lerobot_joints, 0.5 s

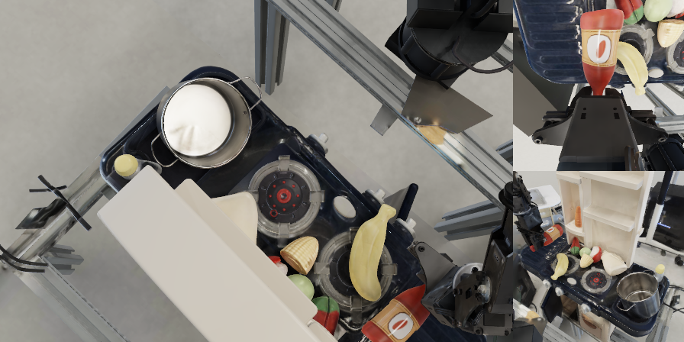R joints 38 1 32 -2 57 43, 214 151 87, 1 -6 -100, -8 -99 6, 15. Camera 321 13 751, -11 -10 -99, -66 75 0
{"j1.pos": 37.9, "j2.pos": 1.2, "j3.pos": 31.7, "j4.pos": -2.2, "j5.pos": 56.9, "j6.pos": 42.7, "grip.pos": 29}

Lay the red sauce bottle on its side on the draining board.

{"j1.pos": 41.4, "j2.pos": 14.5, "j3.pos": 29.7, "j4.pos": 1.3, "j5.pos": 42.9, "j6.pos": 43.2, "grip.pos": 0}
